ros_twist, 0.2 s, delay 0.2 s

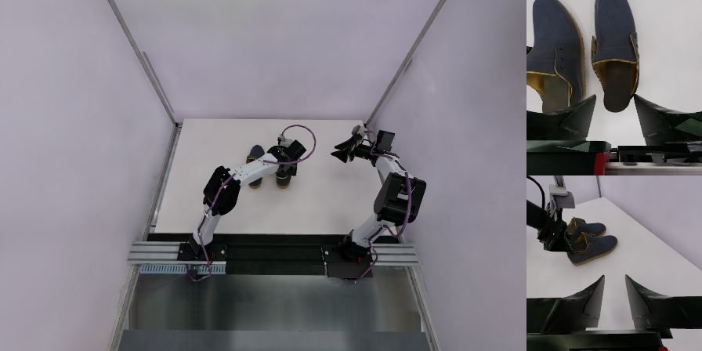R 422 -279 182, 49 85 -20, 86 -50 -2, 40. L 358 -35 103, 57 -5 -82, -10 -99 -1, 76. Camera -156 48 946, 50 0 -87, 1 -100 0

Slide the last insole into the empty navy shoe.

right_twist: {linear: {x: 0.000, y: 0.000, z: 0.000}, angular: {x: 0.00, y: 0.00, z: 0.00}}
right_gripper: {position: 0.040}
left_twist: {linear: {x: -0.086, y: 0.049, z: 0.150}, angular: {x: 0.00, y: -0.49, z: -0.02}}
left_gripper: {position: 0.076}
